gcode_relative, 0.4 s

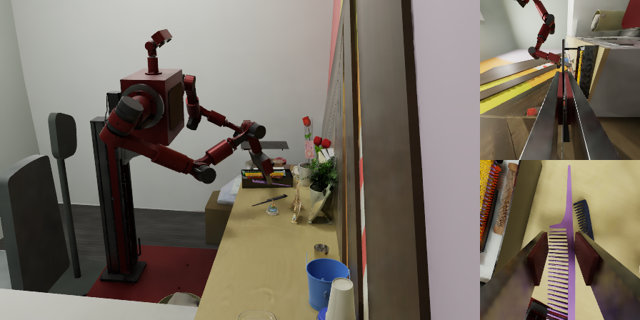R 494 90 80, 31 19 -93, 44 -90 -4, 29. L 362 503 138, 14 -99 -1, -1 1 -100, 2. Camera 564 -1837 882, -10 93 -34, 99 10 0

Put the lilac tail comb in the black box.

T1 G91 G1 X-21.0 Y52.6 Z8.7 A2.3 B-5.8 C-10.6 S15.7
T2 G91 G1 X0.0 Y0.0 Z0.0 A0.0 B0.0 C0.0 S0.0
